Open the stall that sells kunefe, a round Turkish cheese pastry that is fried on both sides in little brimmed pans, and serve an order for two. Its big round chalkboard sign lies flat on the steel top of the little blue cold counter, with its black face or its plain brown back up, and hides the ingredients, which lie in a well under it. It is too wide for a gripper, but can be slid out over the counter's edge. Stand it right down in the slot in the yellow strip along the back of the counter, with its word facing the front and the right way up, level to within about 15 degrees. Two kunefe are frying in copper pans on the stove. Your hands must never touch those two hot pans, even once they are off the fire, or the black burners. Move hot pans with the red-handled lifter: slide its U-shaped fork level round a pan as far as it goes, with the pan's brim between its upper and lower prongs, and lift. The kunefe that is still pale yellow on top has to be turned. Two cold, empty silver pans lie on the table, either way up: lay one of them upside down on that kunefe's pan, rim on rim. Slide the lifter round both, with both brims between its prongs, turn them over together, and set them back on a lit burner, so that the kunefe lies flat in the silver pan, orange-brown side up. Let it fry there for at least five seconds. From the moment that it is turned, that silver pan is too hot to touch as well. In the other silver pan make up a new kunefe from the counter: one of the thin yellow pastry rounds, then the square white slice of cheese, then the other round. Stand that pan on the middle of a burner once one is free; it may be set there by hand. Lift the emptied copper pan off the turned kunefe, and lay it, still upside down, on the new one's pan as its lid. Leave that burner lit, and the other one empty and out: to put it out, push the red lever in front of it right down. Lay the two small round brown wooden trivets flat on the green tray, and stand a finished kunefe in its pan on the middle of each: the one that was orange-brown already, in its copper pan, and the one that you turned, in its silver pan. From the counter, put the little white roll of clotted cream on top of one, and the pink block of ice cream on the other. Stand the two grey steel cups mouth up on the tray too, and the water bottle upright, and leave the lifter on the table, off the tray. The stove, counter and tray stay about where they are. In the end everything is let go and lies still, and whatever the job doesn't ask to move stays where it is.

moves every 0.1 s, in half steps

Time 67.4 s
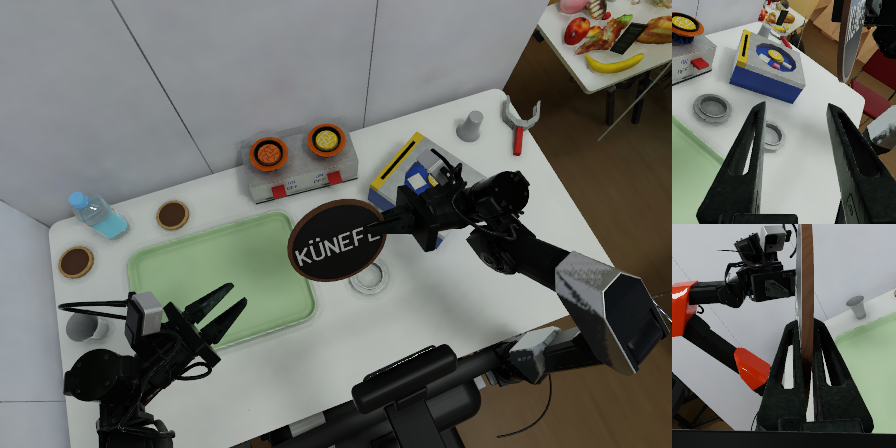C568 R511640300404487475472549582005 L465650279574506567562455435036

R499504504 L573480546509556471500
R499504502 L569486545507552475500
L549496535504536482500
L532504529502524490500
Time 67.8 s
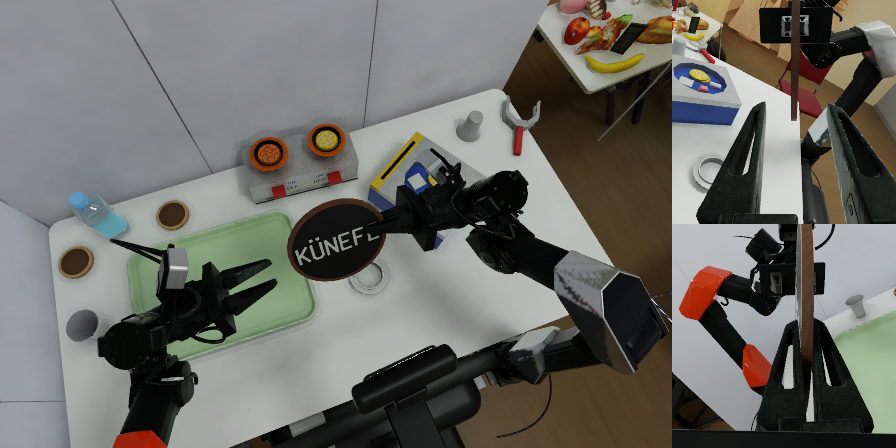C568 R511640300404487475472550582005 L476646285591490541532451419036

L515506516500512496500
L508504507
hold
hold
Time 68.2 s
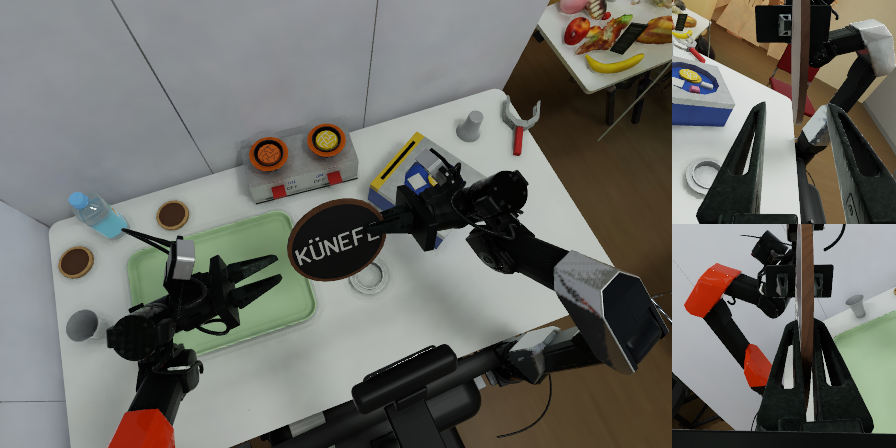C568 R511640300404487475472550582005 L478646287592489538528450418036

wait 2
L513496505
L524494511
L548492520499502502500
L566492524
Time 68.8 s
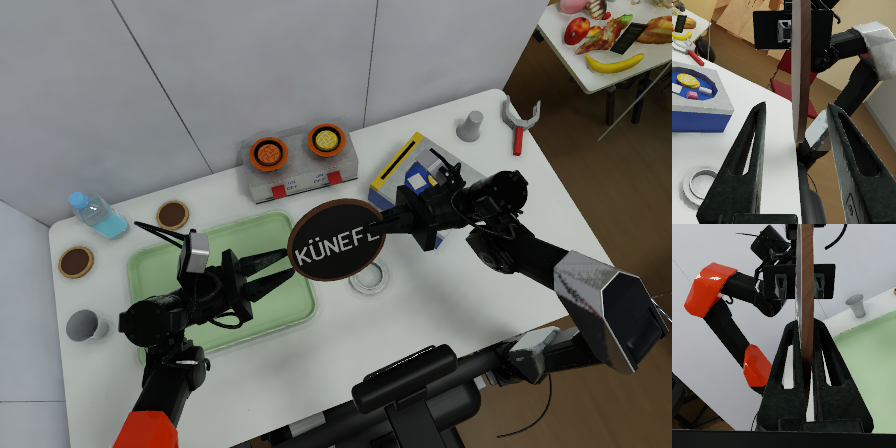C568 R511640300404487475472550582005 L484645289592490538528451417036

L557492519
L539498515
L518502509
L508504503
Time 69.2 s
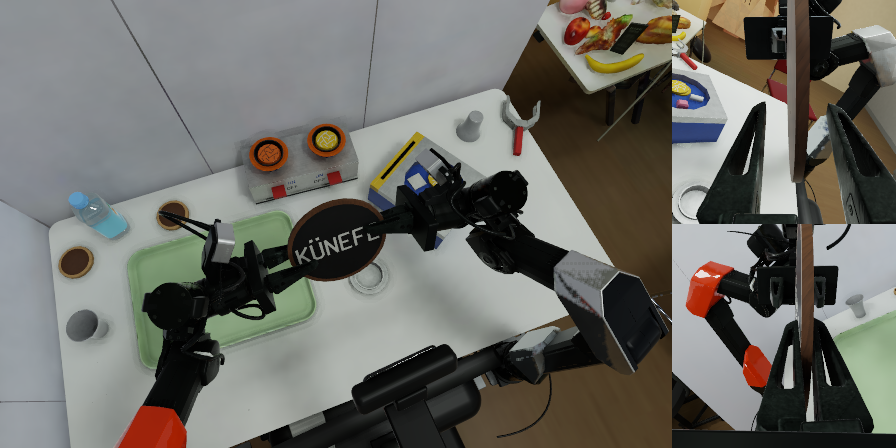C568 R511640300404487475472550582005 L491644291592490537527451417036

L501504503
L501504503
L501504503
L501504503
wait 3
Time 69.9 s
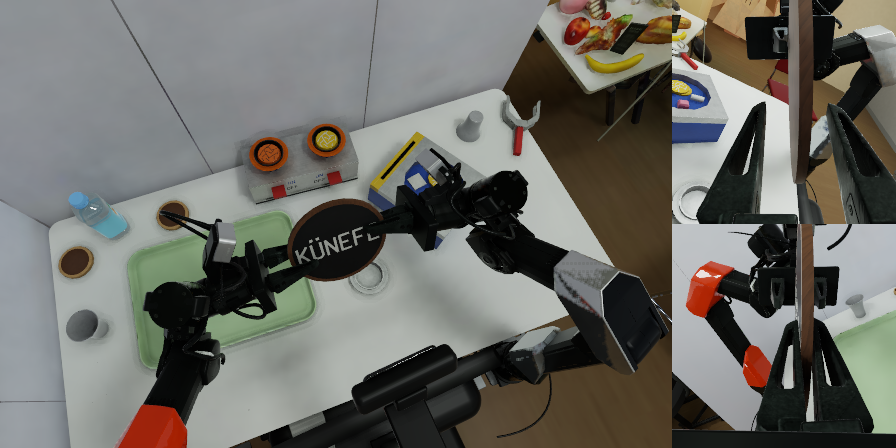C568 R511640300404487475472550582005 L491644292592490537528451417036

L500500500499500502464
L500500500499500502464
L498496499500500500478
L498498499500500500495
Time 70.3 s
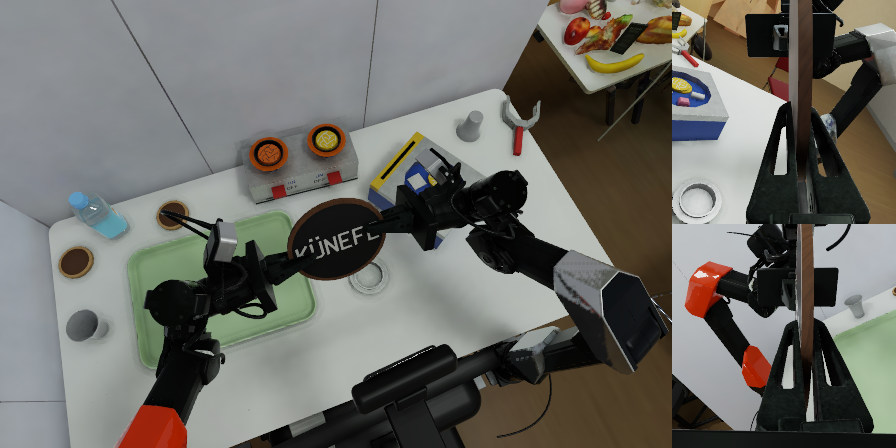C568 R511640301404487476473550582005 L491645292593491537528451418005

L498498499500500500495
L500498500500500500495
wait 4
R500500500500500500531
R500500500500500500531
R499500502500502500523
hold
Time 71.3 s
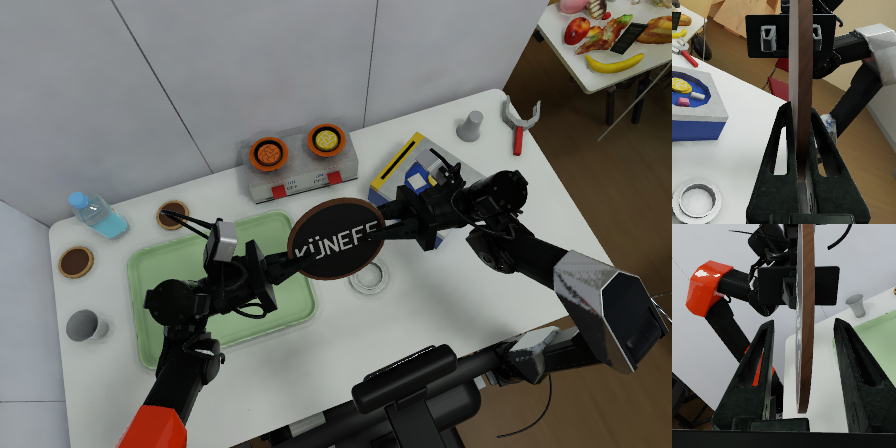C568 R511640301404487475472550582035 L491644292593491537528451418005

hold
hold
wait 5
R518500504
R533500508
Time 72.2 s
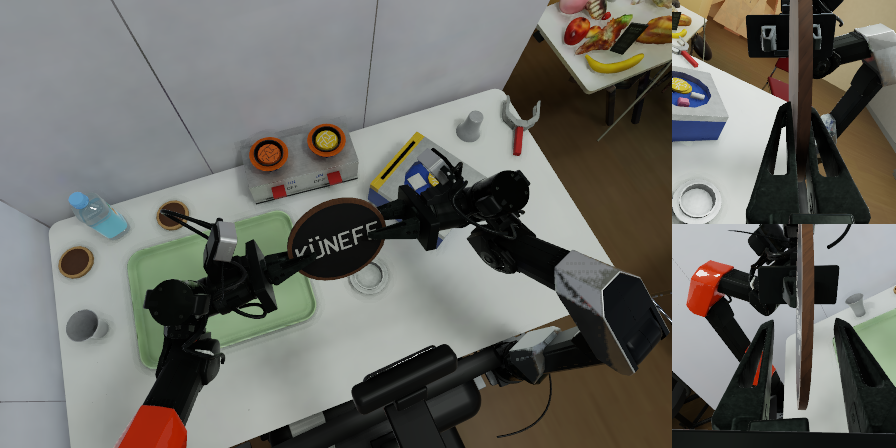C568 R513641301404487475472550582035 L491644292593491537528451418005

R567506521500508500500
R591512530498516499500
R591516536496540494500 L509510516504496501495
R576516537493560491500 L519520535507492505495
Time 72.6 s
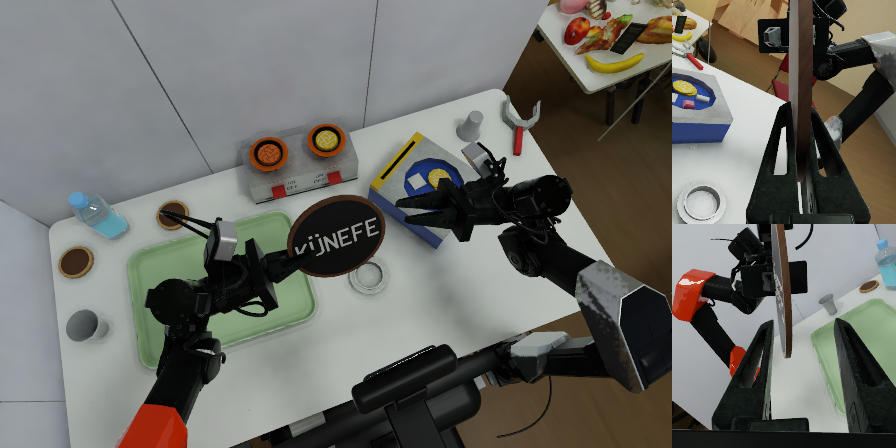C568 R528643308401490495490554584035 L492645294592490539530453417005

R568510525494564483500 L540540570511486510495
R564506522497562473500 L556554597514480514495
R560504522498556465500 L565566612513480516495
R559496520500550460500 L566572614512480515495
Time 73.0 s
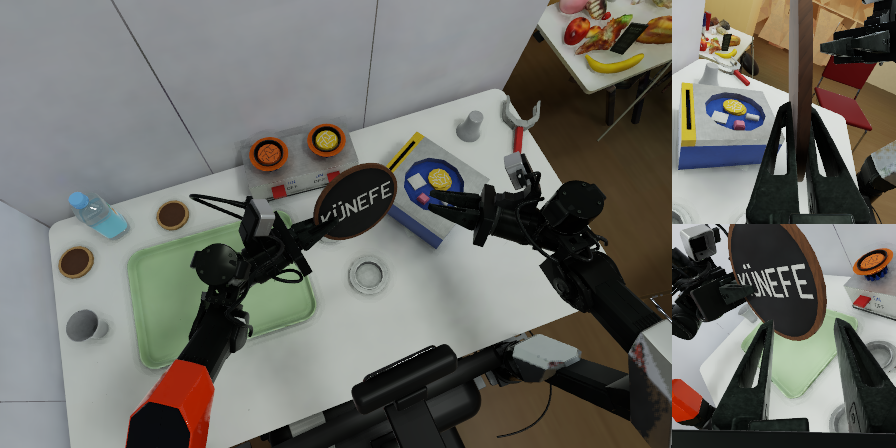C568 R540648315408512537537553576035 L501653312585493552547466418005

R556498523501544451500 L568572617514480514495
R551498523501538447500 L568574615514480514495
R547498524500532442500 L568574617515480516495
R542504524499526440500 L568574615515480516495
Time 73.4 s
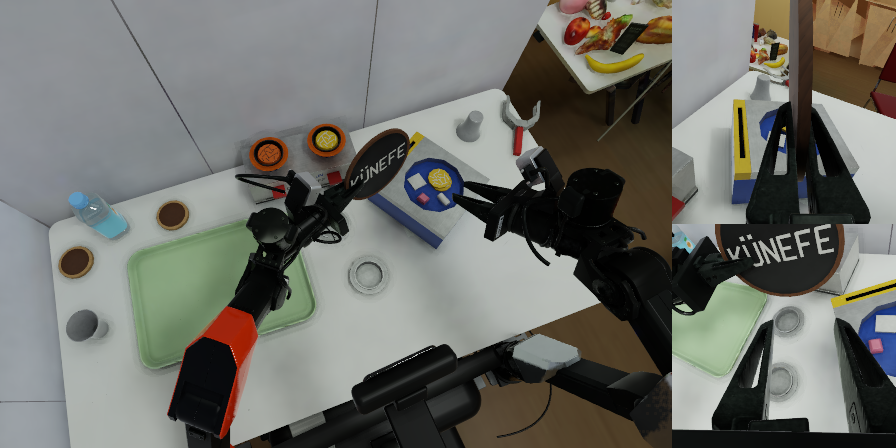C568 R552649319433543560574528561035 L512664334576494564563482424005

R536506524496520443500 L568574615516478514495
R531508524494516447500 L570576616516478514495
R518506520495510462500 L563574600512482513495
R507504515496504475500 L555570587510486512495
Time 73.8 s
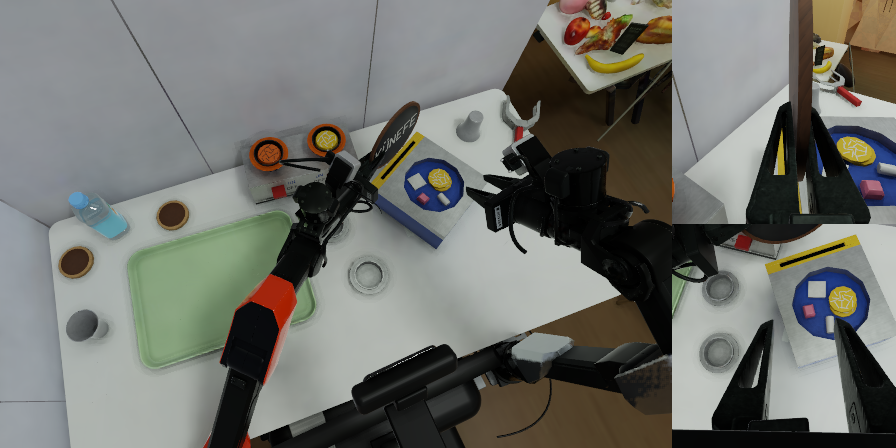C568 R559650322457563565585504552035 L523675355566494575575496434005

R501502509498502489500 L543562552505492508495
R498500506 L534550523503496503495
R497502503 L522530504
R497502503 L514514497
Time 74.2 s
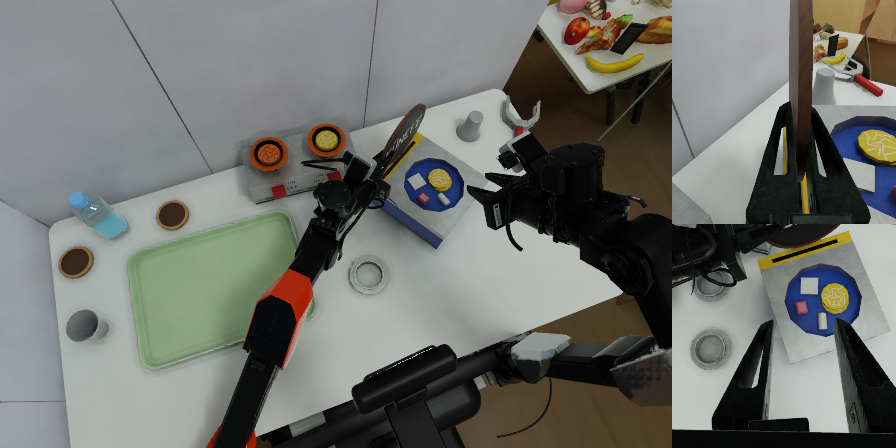C568 R559650323460564565586501552035 L529685359564495577577499436005

R497504503 L505500498
R497504503 L501496498
R499502504 L501496498
L501494498
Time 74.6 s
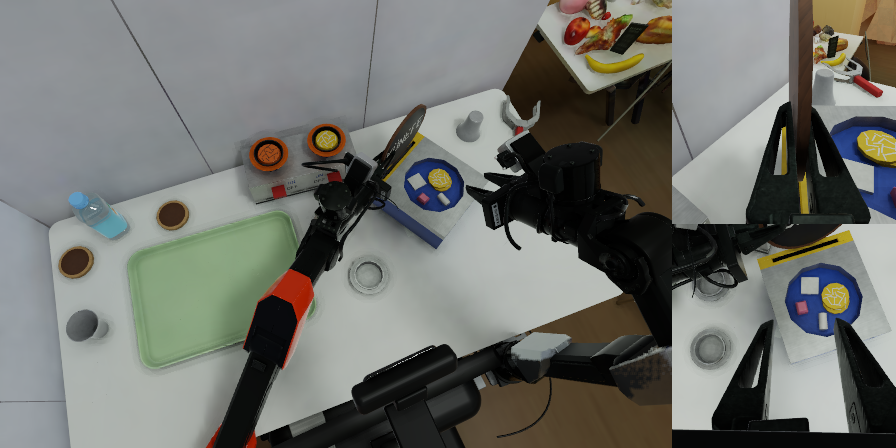C568 R559650323460565565585501552035 L529685359564495577577499436005

L501492498
L501492498
L501494498
L501494498
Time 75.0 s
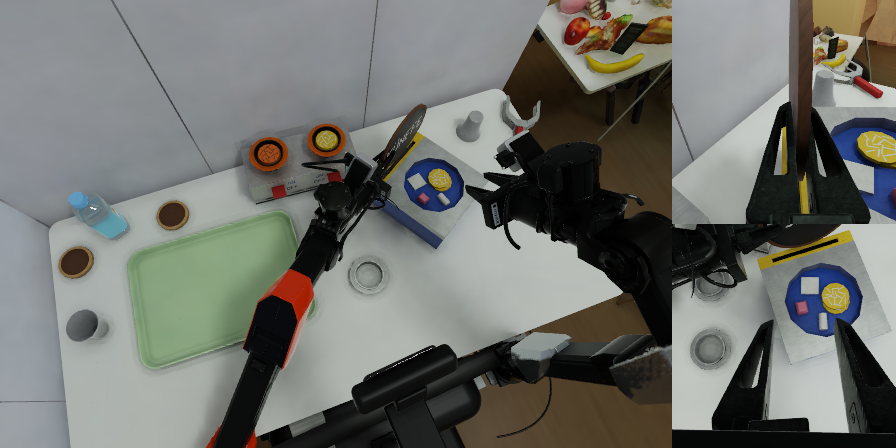C568 R559650323460565565585501552035 L529684359564494577577499436005

L503496499
hold
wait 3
L500504500
L500508500
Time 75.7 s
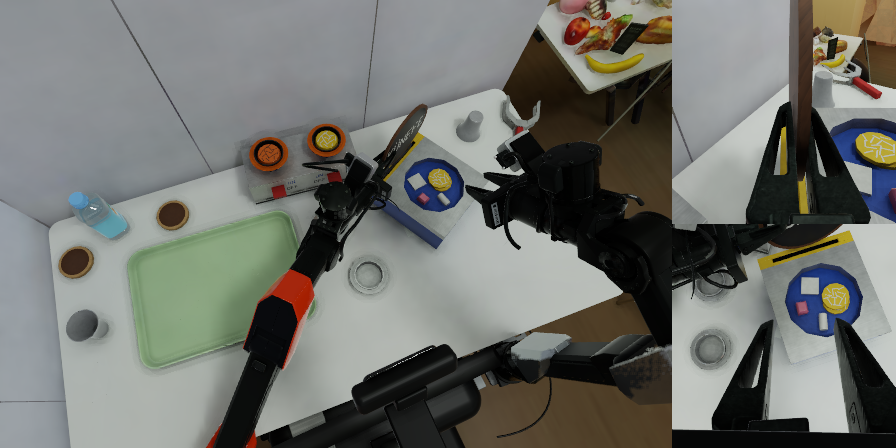C568 R559650323460565565585501552035 L529684359564494577577499436005

L500512500
L500516500
L500524500
L499530502
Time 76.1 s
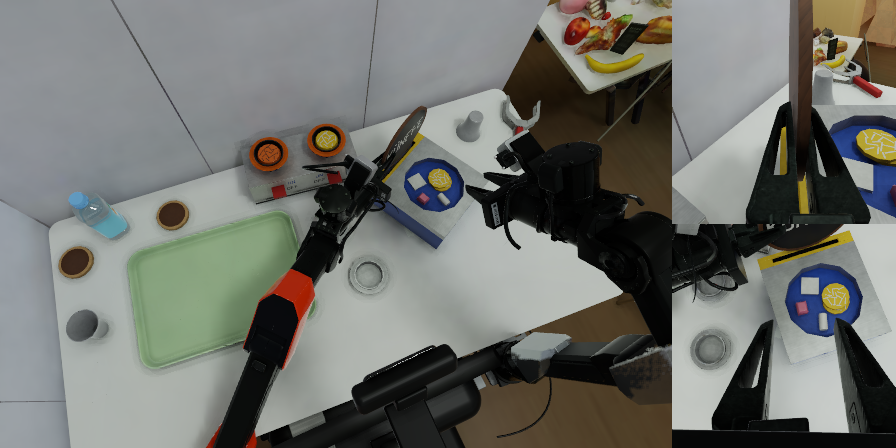C568 R559650323460565565585501552035 L529686359564493577577500436005

L499538502
L499546502
L499540502
L499530502
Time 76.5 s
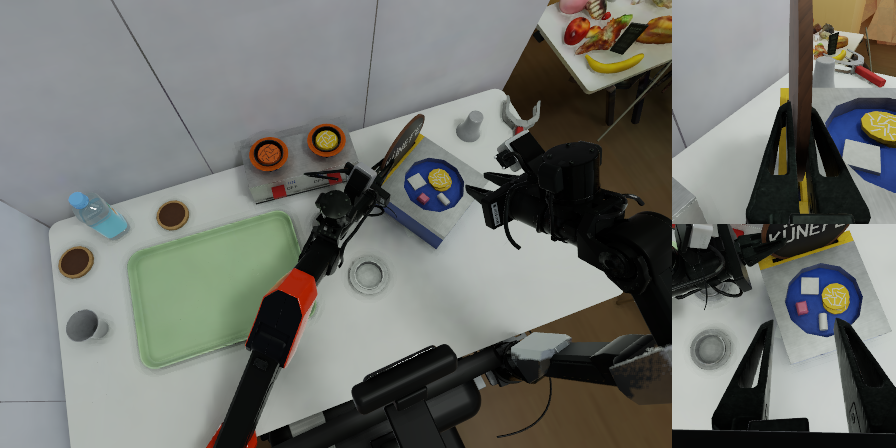C568 R559650323460565565585501552035 L530693359564494577577499436005

L500516500
L500504500
hold
hold
L497500501503502499531
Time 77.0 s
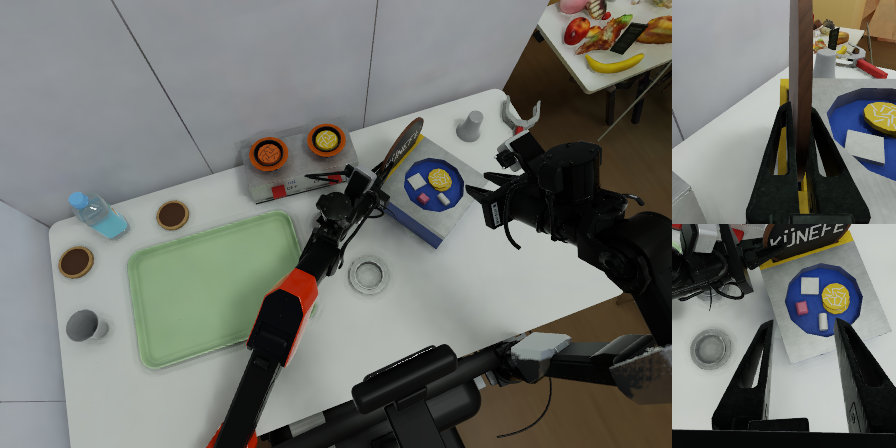C568 R559650323460565565585501552035 L530695359564494577577499436009

L497500501502502501531
L499502502500500500523
L500504500498500499505
L500504500
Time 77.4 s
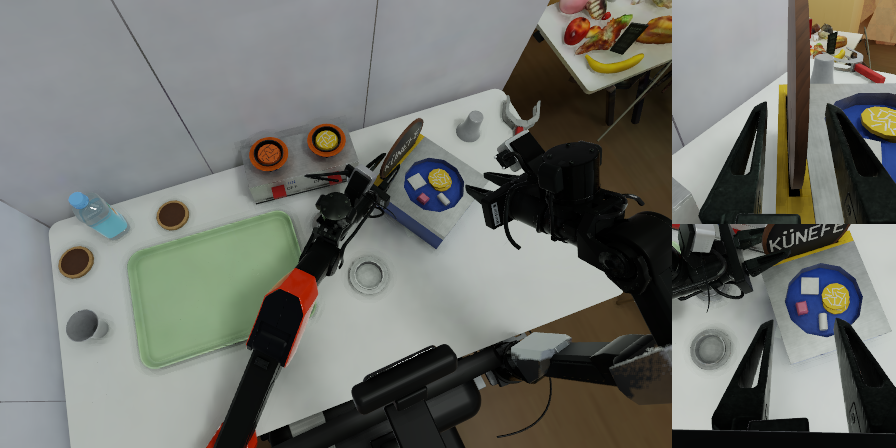C568 R559650323460565565585501552035 L530693359564493576576500435035

hold
hold
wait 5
R500514511496508499524 L492500488500500500540
R501528522492518499524 L485498477499498502540
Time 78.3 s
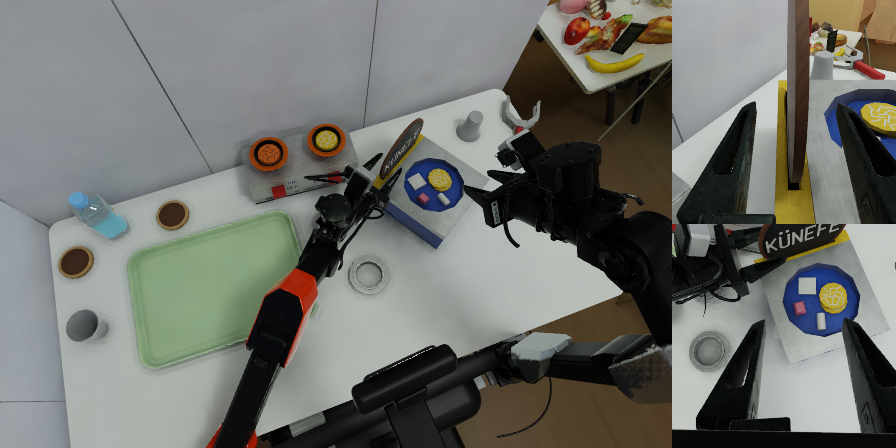C568 R559651324462565566588502548051 L529695358564494576576500435058

R498560546482536497513 L458490459497496501540
R496586563474550497500 L433474445497494501525
R495602571470554495500 L394478459486484503513
R494606573470554495500 L370484475477474504500
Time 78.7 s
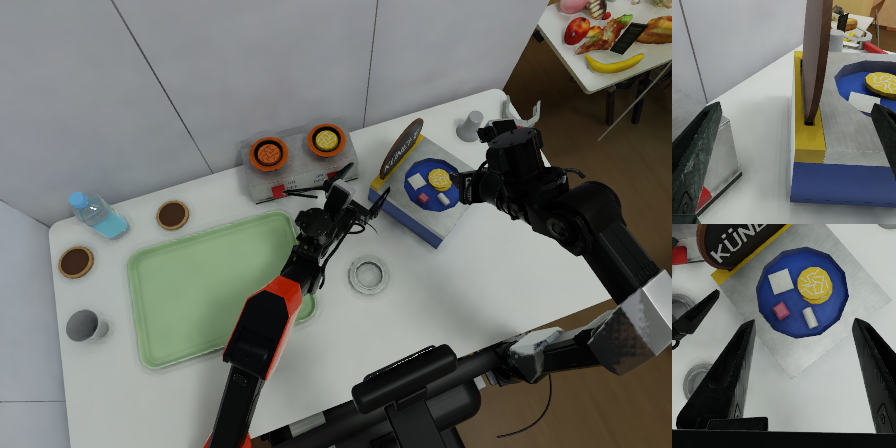C568 R560665336486575564599507513058 L515696350559502581581496441092

R497602571470554495500 L354490484473468505500
R497600571468554495500 L352496484472468507500
R499600572468556495500 L351498483469468508500
R498600574470556495500 L351498483470468506500
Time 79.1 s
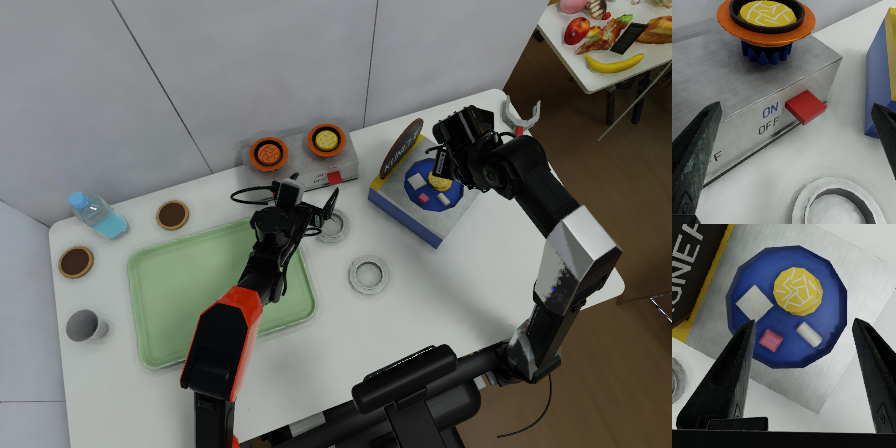C568 R560683349509587549596505472058 L486698348539524589592490462092

R497592559476542495500 L350498485470468506500
R498582546482528496500 L350500485469468508500
R501552522491514497500 L350502485469468508500
R501528509 L351498487472468507500
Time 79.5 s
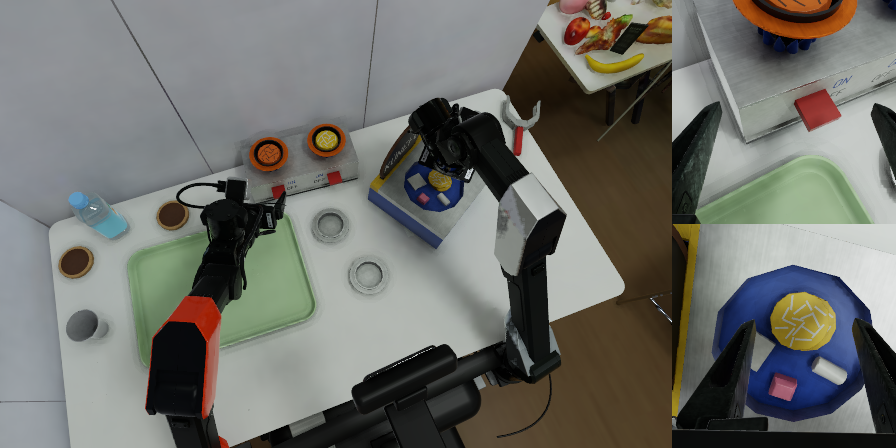C568 R560696356519591537590500456058 L457702344518547587598488486092

R500508500 L351498487471468509500
L351500487469468508500
R501496498 L353502488469468508500
R501496498 L352506490469468508500
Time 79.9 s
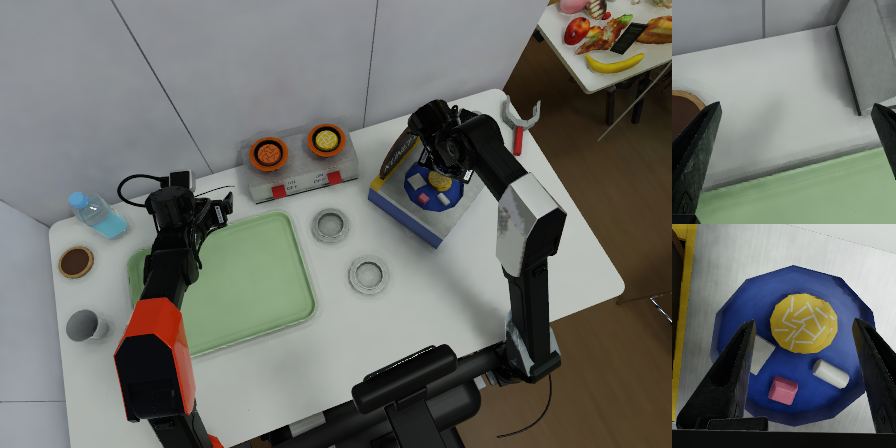C568 R560697356519591537590499456058 L428701341497565576599492510092

L362516492469472508500
L371518493471474509500
L411526499481482506500
L447534506489490502500
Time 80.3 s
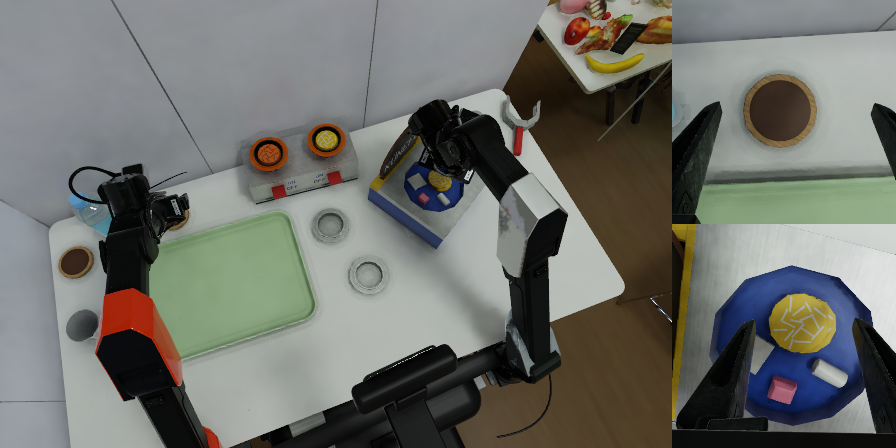C568 R560697356519591537590500456058 L406704340483575564596499527092

L482534504493496502500
L494528504
L499512504
L499504502
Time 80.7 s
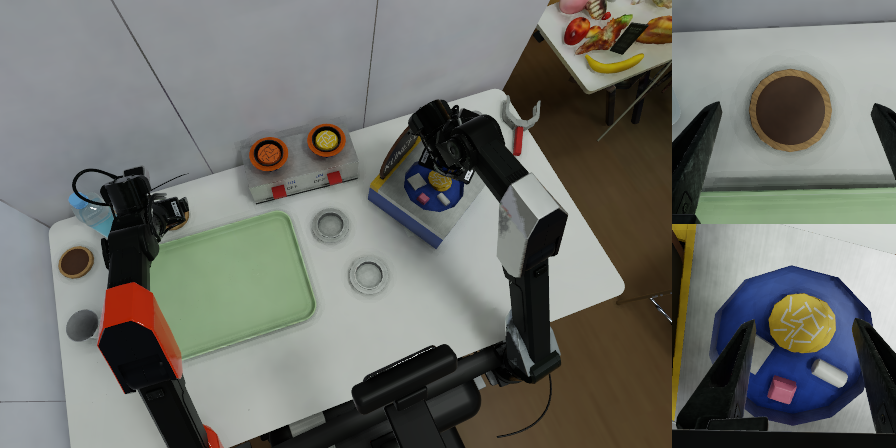C568 R560697356519591537590500456058 L405708340482577562596500528092

hold
hold
R499512502
R499522502
R501542498
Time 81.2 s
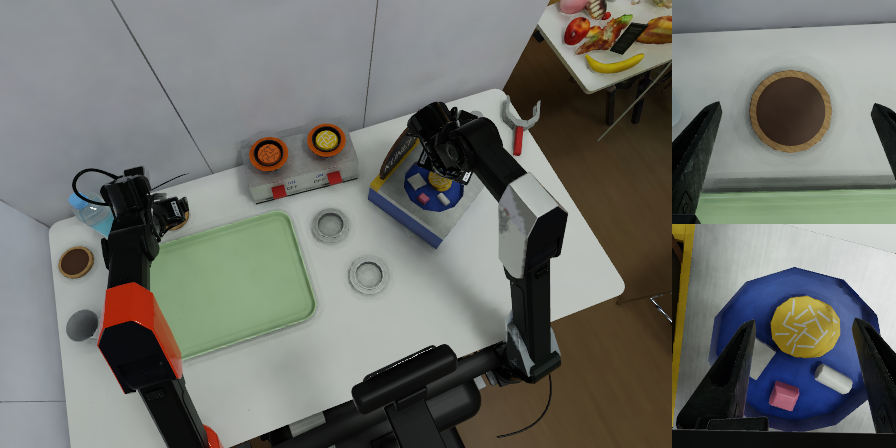C568 R560699357519591538590500456058 L405708340482577562596500528092

R499556497
R502550494
R502536494
R500514496
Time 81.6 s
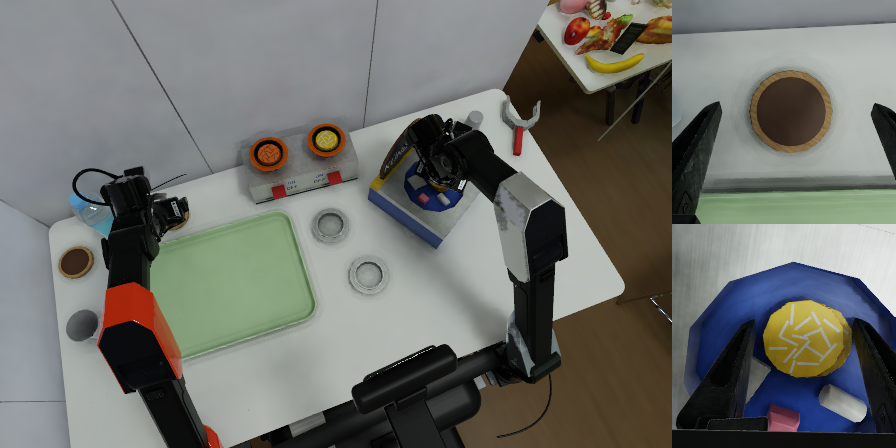C568 R560708356519591537589500455058 L405708340482577562596500528092

hold
hold
hold
hold
R500500500499500502479
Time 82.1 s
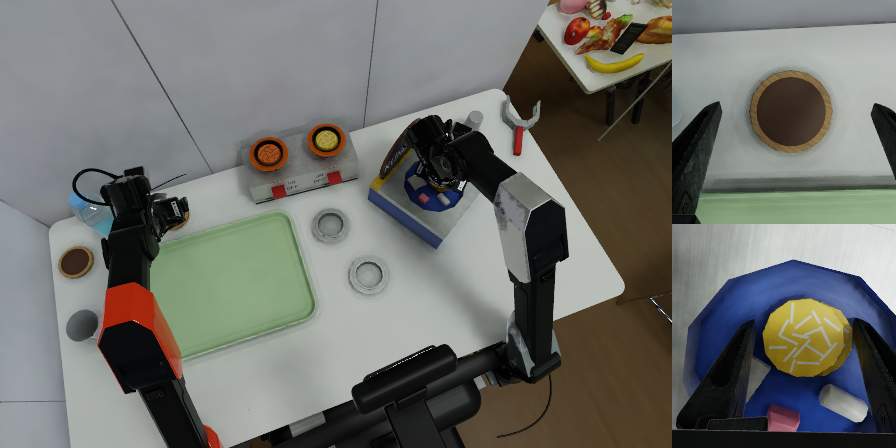C568 R560708356519591537590500455054 L405708340482577562596500528092

R500500500499500502479
R500500500500500500488
R500500500500500500490
R500500500500500500490
R500500500500500500490
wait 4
R502488501
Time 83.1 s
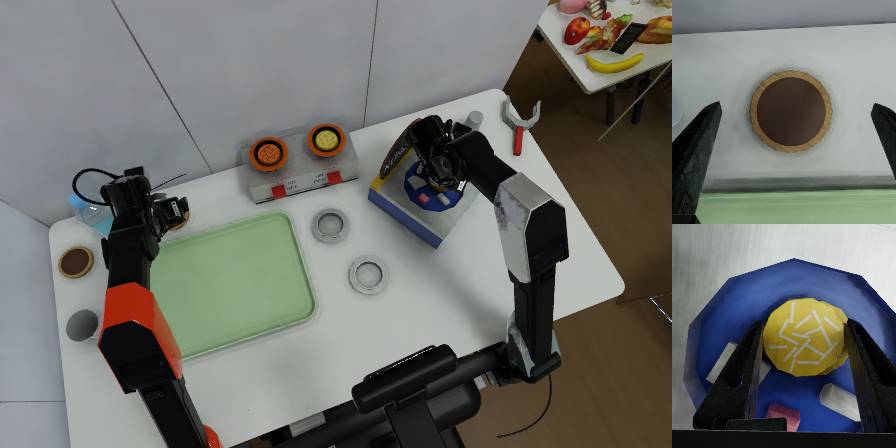C568 R560707356519591537590500456047 L404708340482577562596500528092

R502474501
R497452497500496500490
R490440492500492500490
R472456466502476501490
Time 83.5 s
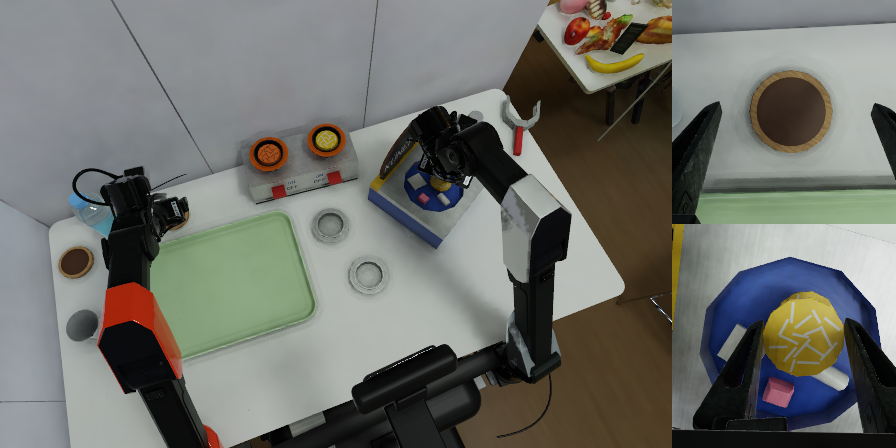C568 R559699354517591538591500459047 L404708340482577562596500528092

R453480442502462501490
R433494417498446499490
R419494413499438502490
R413498429501442503490
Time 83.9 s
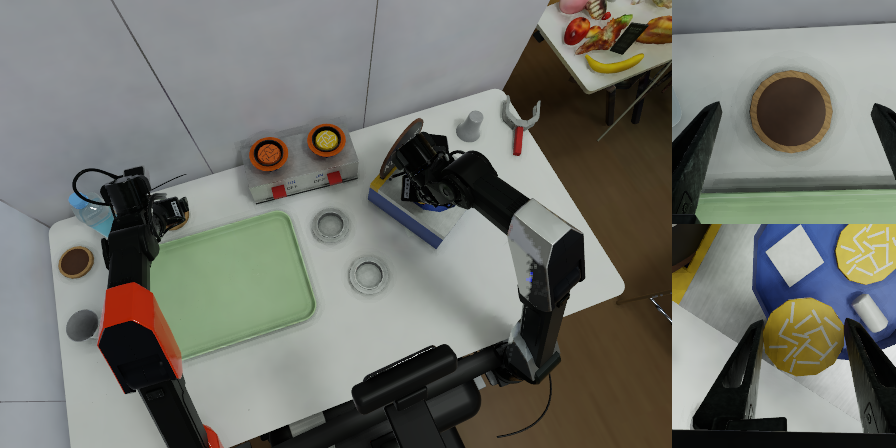C568 R545697340502591542600500495047 L404708340482577562596500528092

R414498449500450500490
R408506466500450500490
R400514476500448500490
R395534484500444500490
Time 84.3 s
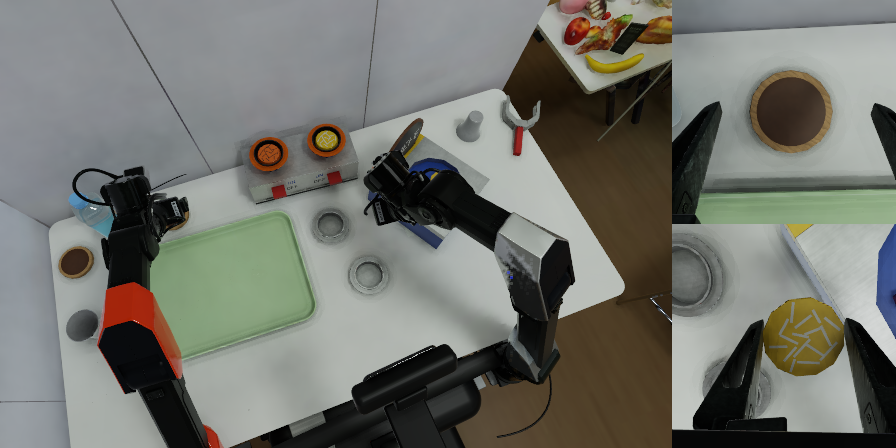C568 R527698333486591540595500532047 L404708340482577562596500528092

R389548493500440500490
R393564501498440499490
R395572506498442499490
R409570509499450497490
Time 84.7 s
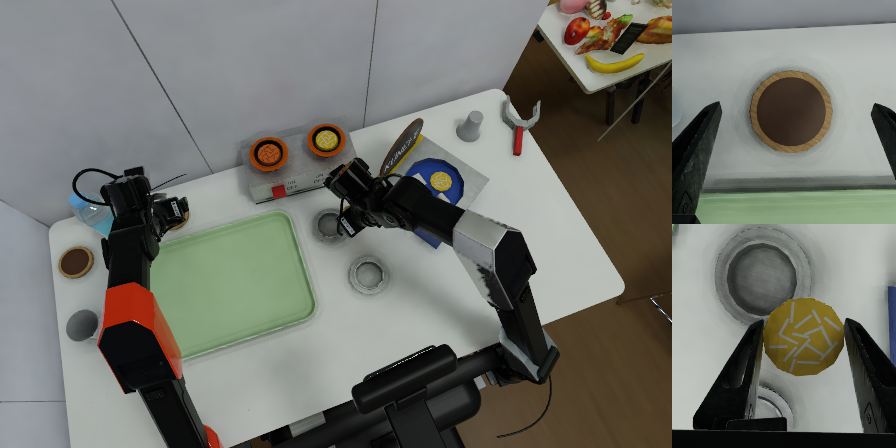C568 R507708333471591531573500568047 L404708340482576562596500528092

R416564507499454497490
R447558506500472500490
R475558504500490500490
R496544499
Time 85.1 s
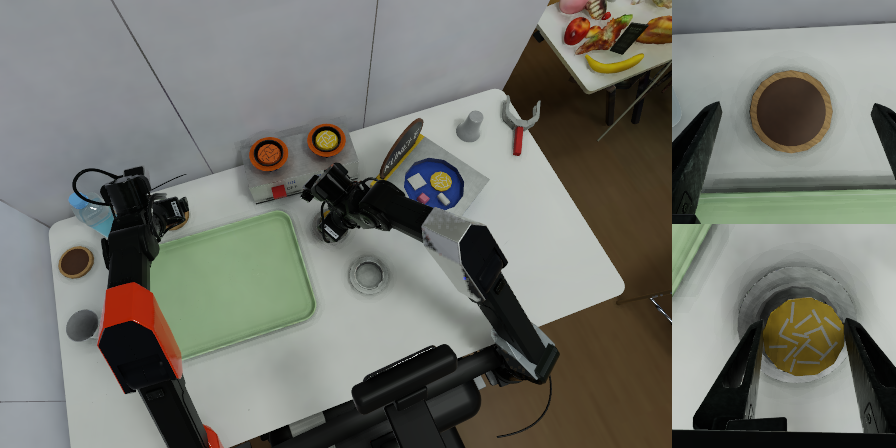C568 R498718334466590526561500579047 L404708340482576562596500528092

R499530497
R499516497
R499510497
R499506497
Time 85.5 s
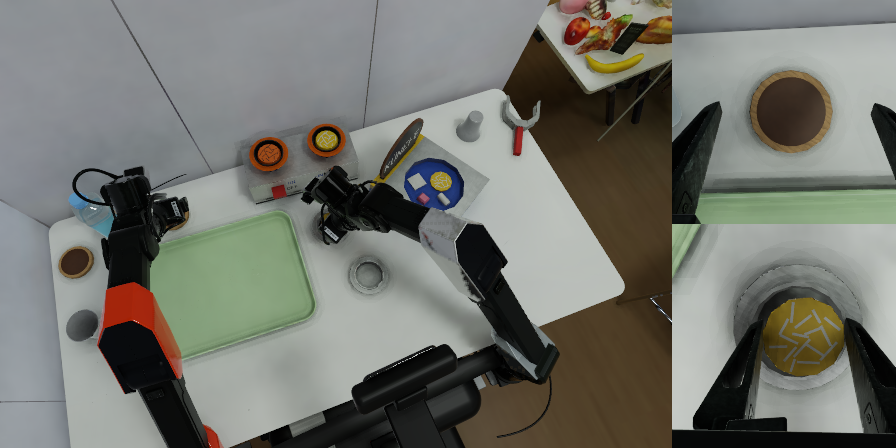C568 R498720334466590526561500579047 L404708340482576562596500528092

R499506497
R499506497
R499506497
R498504499
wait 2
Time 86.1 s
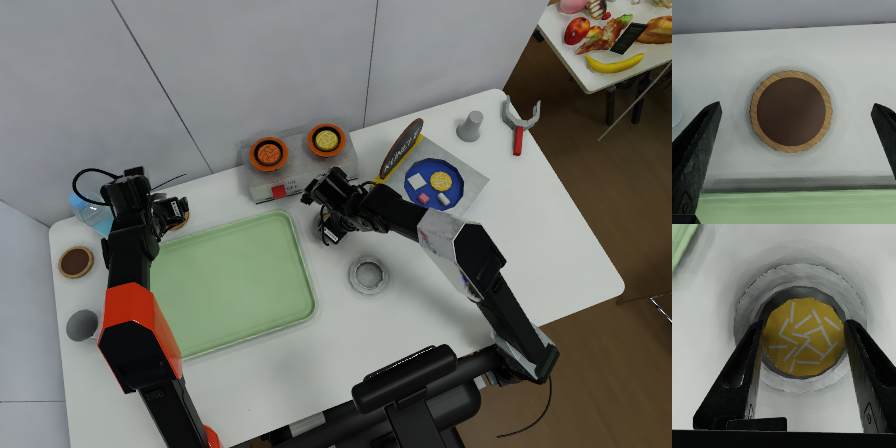C568 R498721334467591525561500579047 L404708340482576562596500528092

hold
hold
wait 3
R500500500500500500514
R500500500500500500506
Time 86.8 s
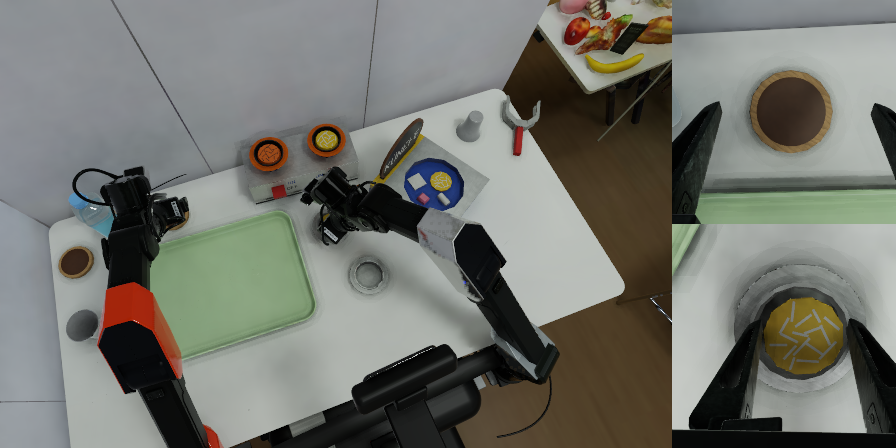C568 R498721334466591526561500579053 L404708340482576562596500528092

hold
hold
hold
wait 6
R502486501
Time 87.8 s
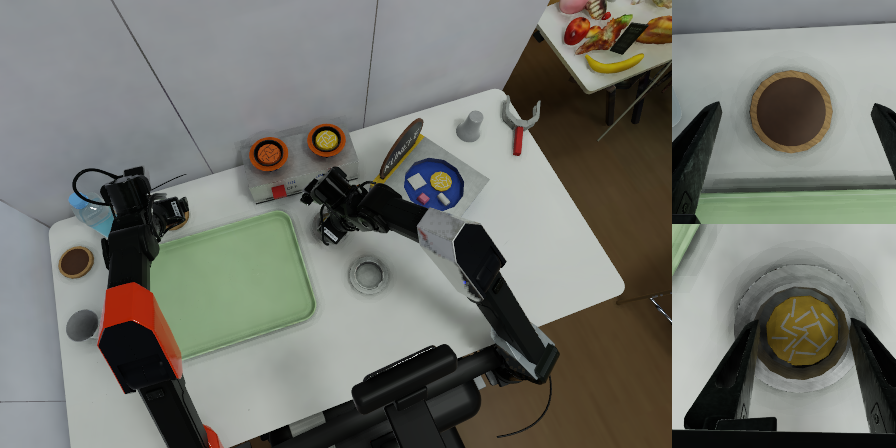C568 R498721334467591525561500579053 L404708340482576562596500528092

R504470501
R517434511501506503500
R534408519503512503500
R562386534504520506500
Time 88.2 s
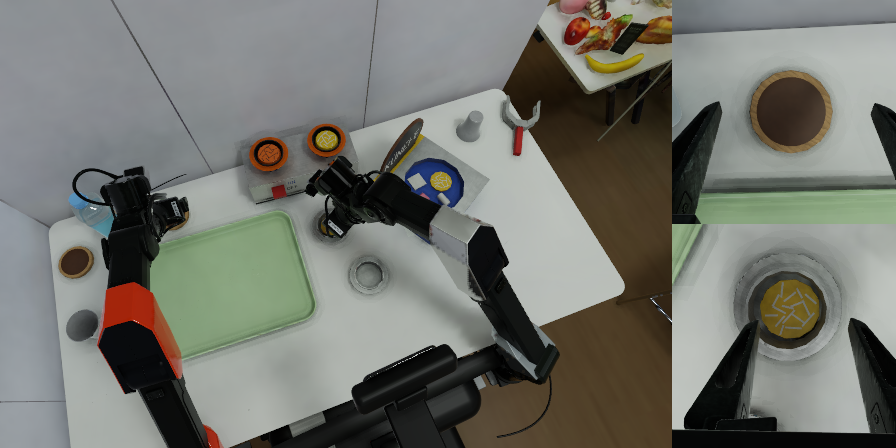C568 R503710335468591526564500577053 L404708340482576562596500528092

R583376541508526507500
R602406548508528507500
R608438549508526507500
R619474548505526504500
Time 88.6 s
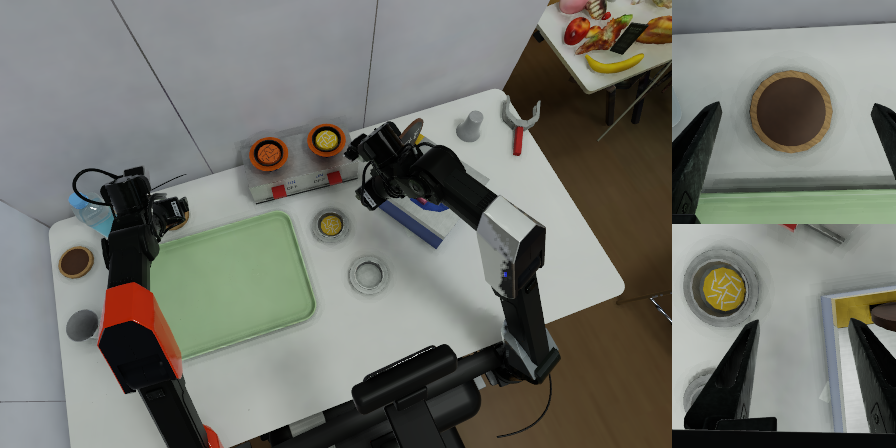C568 R521695345470589535576500565053 L405708340482576562596500528092

R621490547503526503500
R618496544503524503500
R614494544505524504500
R581506530503516503500
